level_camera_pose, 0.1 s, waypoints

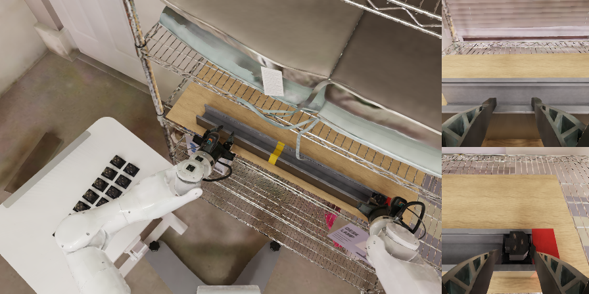R 485 936 250, 35 71 61, 86 0 -51, 40. L 33 969 507, 45 38 81, 87 0 -49, 44. Camera 1206, 1 90 43, 100 -2 0
R621734312535571561586500449040 L508742377545538581587500451044

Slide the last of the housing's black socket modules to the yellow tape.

R624740317536570561586500449040 L508746376544542579587500451044
